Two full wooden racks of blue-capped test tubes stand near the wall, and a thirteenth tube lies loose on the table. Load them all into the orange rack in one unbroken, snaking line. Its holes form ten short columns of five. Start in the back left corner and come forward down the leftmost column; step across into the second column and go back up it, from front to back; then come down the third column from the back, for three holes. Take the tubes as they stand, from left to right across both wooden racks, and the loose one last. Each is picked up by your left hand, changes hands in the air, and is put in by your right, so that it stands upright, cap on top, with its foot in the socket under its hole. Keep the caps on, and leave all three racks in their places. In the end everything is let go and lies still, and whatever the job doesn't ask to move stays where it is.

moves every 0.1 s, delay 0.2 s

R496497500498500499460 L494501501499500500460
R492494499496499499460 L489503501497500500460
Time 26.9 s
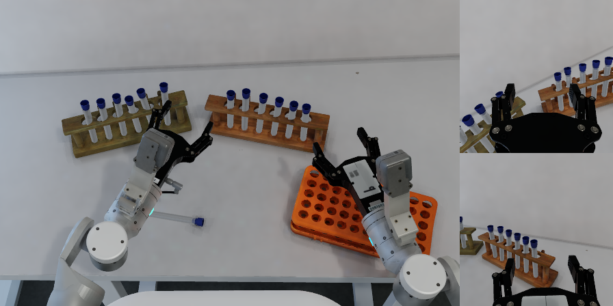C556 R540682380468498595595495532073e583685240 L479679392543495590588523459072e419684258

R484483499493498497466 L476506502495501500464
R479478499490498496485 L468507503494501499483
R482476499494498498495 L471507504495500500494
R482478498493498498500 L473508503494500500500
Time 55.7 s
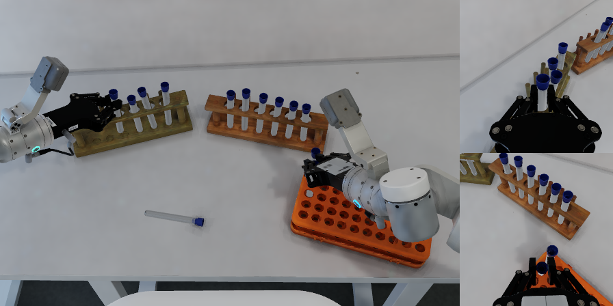C556 R530693375466565568589500545019e617640282 L444690410570531565568498427012e407662287

R501489501 L500469502
R500488502 L500468503
R496475502501501500506 L502467501
R493461501500501500506 L505461499501500500490
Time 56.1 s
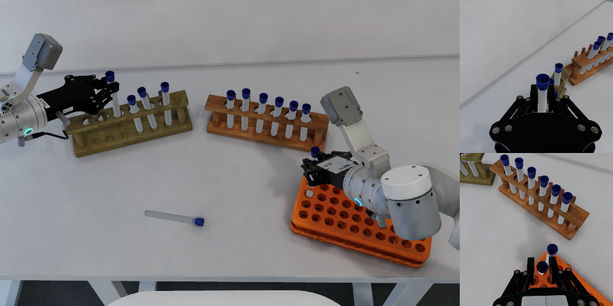C556 R530691375466565568589500545020e617640282 L445678410570530565568499427012e405660287

R483457503 L514469495502502499490
R479463503 L521485492502503499490
R477467501 L524495489500503499490
R485478502 L516497493
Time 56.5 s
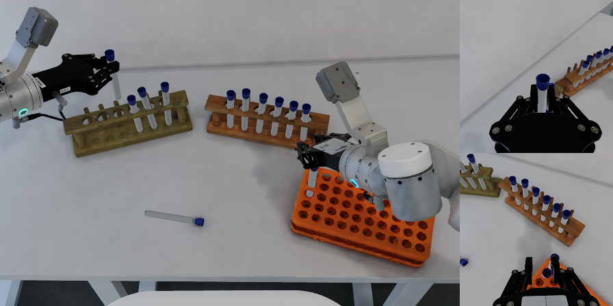C556 R526679375467566568590500544025e616638285 L449666409571529564567499426012e404658287

R485478502 L519499492501503500490
R482474500 L527501488501504499490
R478466502e483499517 L534502485501505499490
R486478503e488502510 L522503490
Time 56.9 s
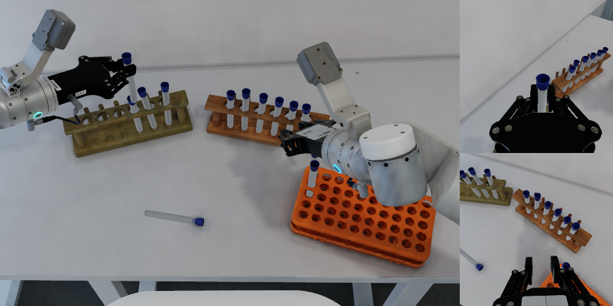C556 R519669375467566567590500544025e611637291 L458664405574528561564499423012e404660286

R487481502 L522502490500503499490
R486479502 L528501488500503499490
R482472502502500501500 L535501485500504499490
R490482502 L522501490500503499490
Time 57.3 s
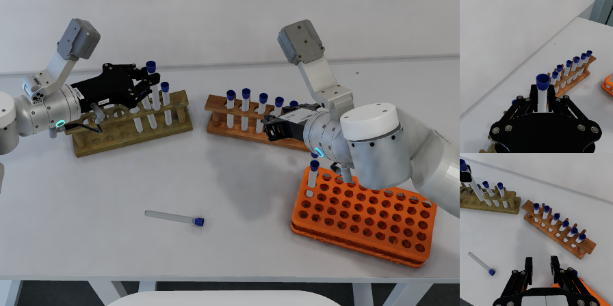C556 R513660375467566567590500544025e606636296 L468665400577526558560500420012e406663284

R494490502 L521502490500503499490
R495492502 L528501488501504499490
R494490501 L536501485501505499490
R497493501 L521502491500503499490
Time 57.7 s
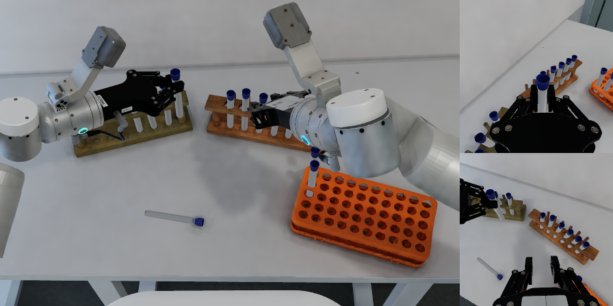C556 R508654375466565568590500544025e603634300 L479665396580525554556499417012e408666284

R499496502e501491502 L521502490500503499490
R500499502e502490501 L528501487500504499490
R501499502 L533501485500505499490
L521501491
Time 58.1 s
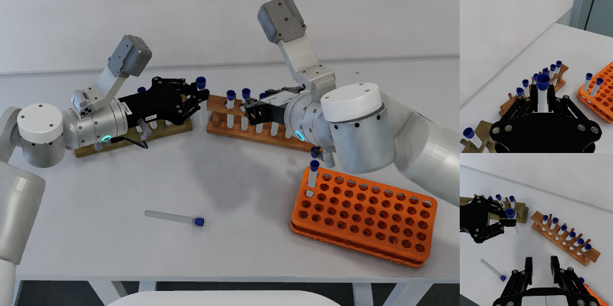C556 R507652375466564568590500544025e602632301 L489665391583523550552499415012e411668283

L517502492500502499490
L518502492500502499490
L518501492500502500490
L514501494501502500490
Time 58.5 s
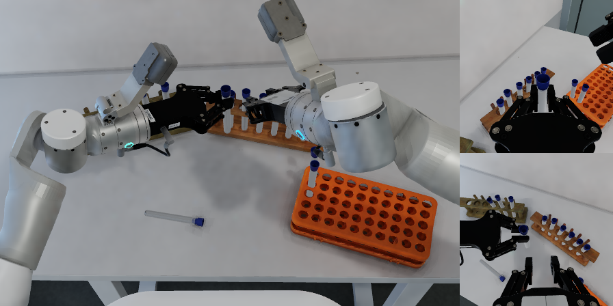C556 R507652376466564569590500544025e602631301 L498665387586522547548499412012e413670284

Re503492500 L511501495
Re503492500 L509502496
L506501497500501500490
L505501498
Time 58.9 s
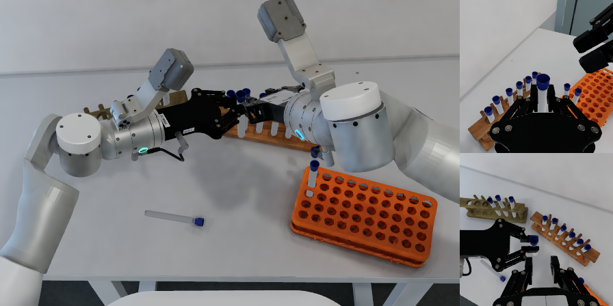C556 R507652376466564569590500544025e602629301 L504665384587521545546500411012e415671284

L506501498
L507500497500501499490
L507500496
L504501498
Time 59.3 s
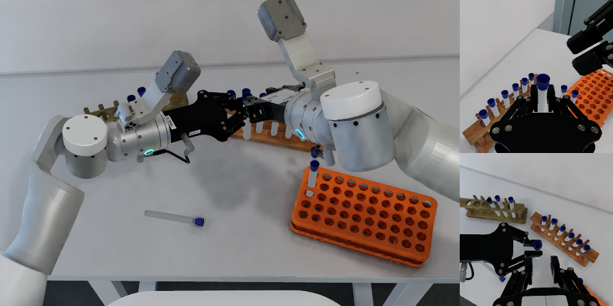C556 R507652376466564569590500544025e602629301 L506665383587521544545500411012e416671284

L502501499
Re502494500
Re502495500
hold
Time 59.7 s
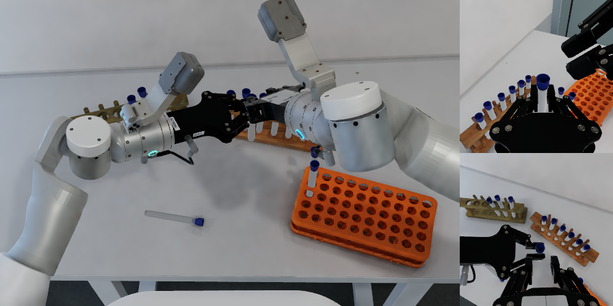C556 R507652376466564569590500544025e602629301 L507665383588521543544499410012e417672284

hold
hold
hold
hold
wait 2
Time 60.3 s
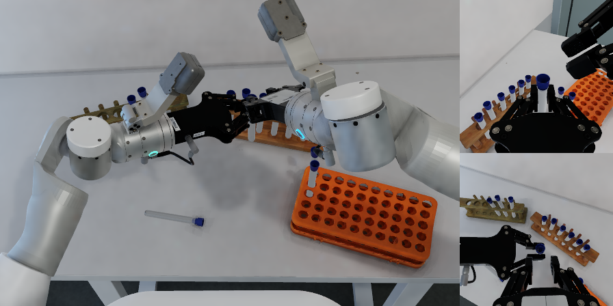C556 R507652376466564569590500544025e603628301 L507665383588521543545499410012e417672284

hold
R498504504
R496509508 L500500500500500501490
R493515512
R491518514
R493516512
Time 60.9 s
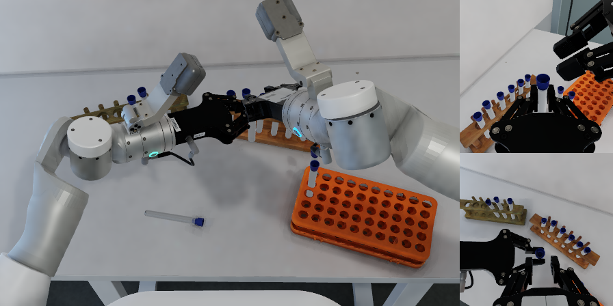C556 R506654378466564569590500544025e602628302 L508665382588521543545499410012e417672284

R494513510
R497508505499500500475
R498504501499500500475
R499502500500500500487
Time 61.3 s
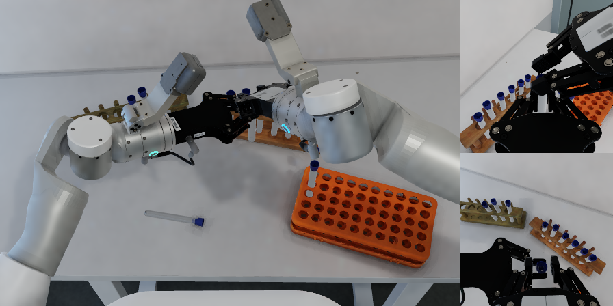C556 R504659383466564569590500544019e598630303 L508665383588521543545499410012e417672284

R500502500500499500487
R500502499499499500487
hold
hold
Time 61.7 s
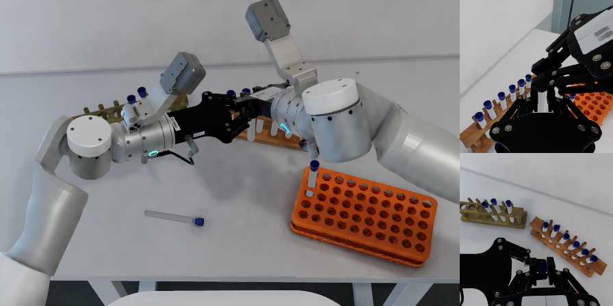C556 R504659383466564569590500544014e598630304 L507665383587522544545500411012e417671284

L500500500500500500514
L500500500500500500513
L500499500500500500509
L500500500
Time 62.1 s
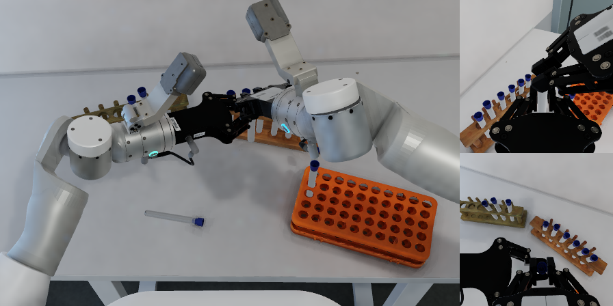C556 R504659383466565568590500545014e598630304 L508665383587522543545500410018e416671284

L500500500
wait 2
L494499497
L487497494
R504500499 L476502496499498500500
R508500496 L468507498499496501500
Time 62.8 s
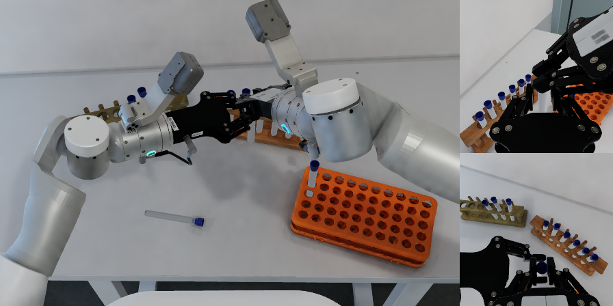C556 R504659383466565568589500545014e599630303 L506664382588521543545500410023e415671283

R514501493 L466513504499495501500
R517501491 L467516509499494501500
R520502490 L468519511498493501500
R513501493 L479513507499495501500
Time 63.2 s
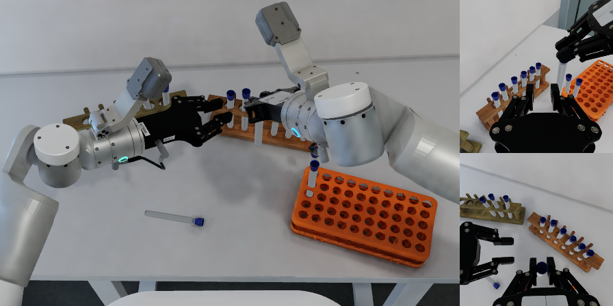C556 R508660381466565568589501545014e602630301 L494666383585522548549500413023e410671278

R515501492 L479513507499495501500
R521501488 L473516510499494501500
R527502487 L467520512499493501500
R519501491 L477514508499495501500
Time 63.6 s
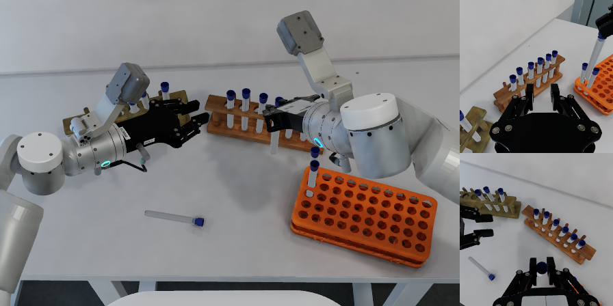C556 R514661377465565568589501545014e608630296 L484672387581524554556499417023e408671276

R516501493 L477514508498495501500
R516501491e513503484 L472515510499494501500
R519502491e514503482 L467519512499493501500
R512501493 L477514508499495501500
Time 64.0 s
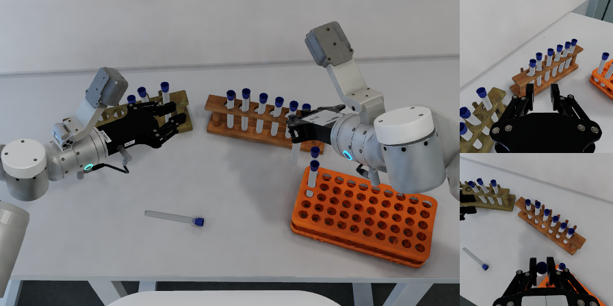C556 R523661373466565568589501545014e615630289 L474677391576525560562499422023e406671274

R508500496 L477514508499495501500
R506500496 L472516510499494501500
R507500497 L467519511498493501500
R505500498 L477513508499495501500
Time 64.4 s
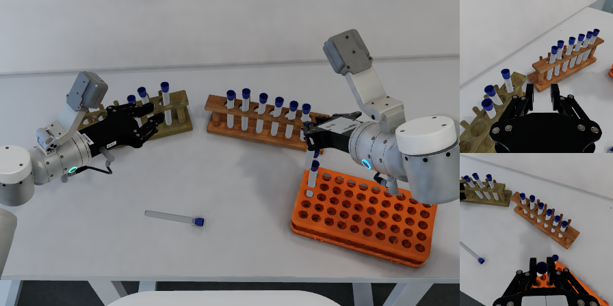C556 R527662371466565568589501545014e618630285 L463682395571526566568500427023e405671272

R502499499 L481512507499496501500
L481512506499496501500
L481510506499496501500
L484507505499497500500
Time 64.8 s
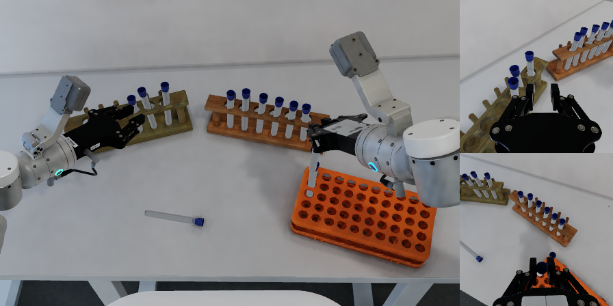C556 R529662370466565568589501545014e620630283 L454688399566528570573499432023e404670272

L487506505500497500500
L490505504
L495504502
L496503502499499500500
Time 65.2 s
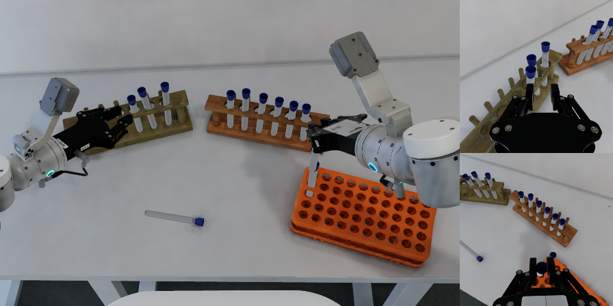C556 R529662370465565568589501545014e620630283 L448691401562529573576499435023e404670272

L495503502499498501500
L494504502
L494503502
L493504502500499500500
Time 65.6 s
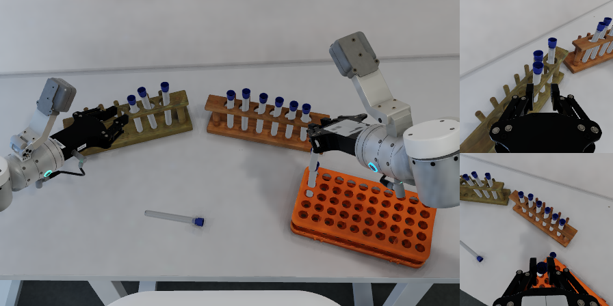C556 R529662370466565568589501545014e620630283 L446692402561530574577499437023e404670272

L496502501
hold
hold
hold
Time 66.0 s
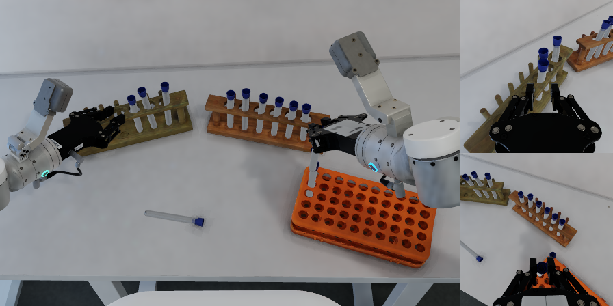C556 R529662370466565568589501545014e620630283 L445692402560529574578500437023e404670273

R500507500501500499490 L503503505
R500513500 L507505510
R498527498 L512505514
R499535499500500500490 L513505515
R499533498 L511504512
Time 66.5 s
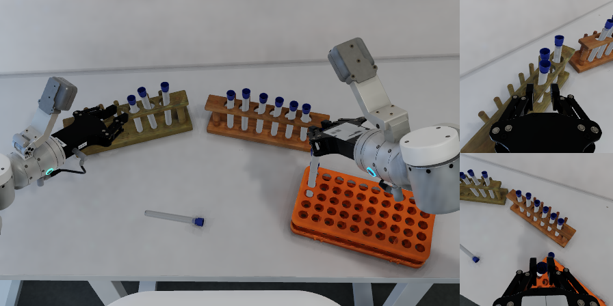C556 R529665371467564569590499545014e620631282 L446694405560530574578500438023e406670275

R499531498 L509503511
R499532499 L509503511
R499534498 L505501508500500500477
R499531498 L500500505500500500478
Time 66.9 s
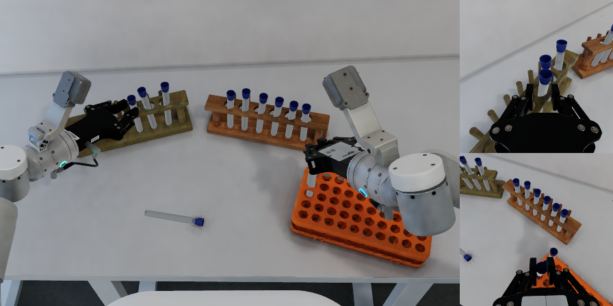C556 R529677371467563570590498544014e619635281 L450696410560530574578500438023e410670280

R499526498 L498500502500500500489
R499524498 L501500500500500500489
R499519499 L501493500500500500489
R499516499e497510498 L501486500
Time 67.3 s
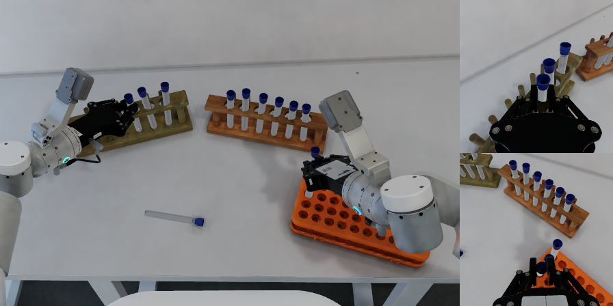C556 R529688370467564570590498544014e619638280 L450696411559530575578500438012e411669282

R499509500499500500514e498508499 L500474500
R499504499499500500506 L499465500
L499469501
R500496500 L499469501
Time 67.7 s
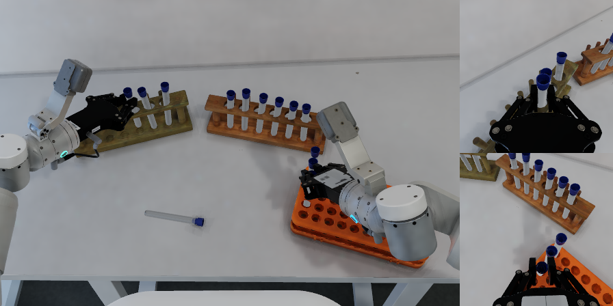C556 R529693370467564569590498544019e618641280 L451690411560530574578499438012e409669281

R500492500 L500466500
R499489501 L500464501
R496475502500500500506 L506465499501502500490
R493461502500500500506 L512463496
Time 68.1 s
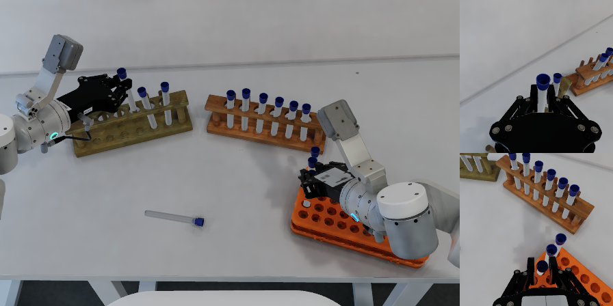C556 R529692370467565569590498544020e618640280 L451677411560530574578499438012e407666282

R485457506 L522473491501505500490
R480463506 L529488487501507501490
R478466505501499502500 L533497484500507501490
R487478504 L522499490500505500490
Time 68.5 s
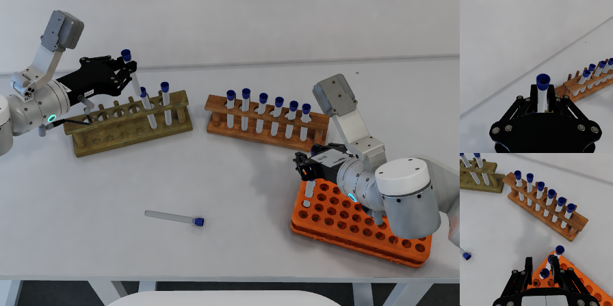C556 R526679371468565568590498544025e617638283 L457666408563530572575500434012e406664283

R489480505 L522501490499505500490
R486476505 L528501486499506500490
R481468506e482499519 L536499483500507500490
R487477505e487501513 L525501488500505500490
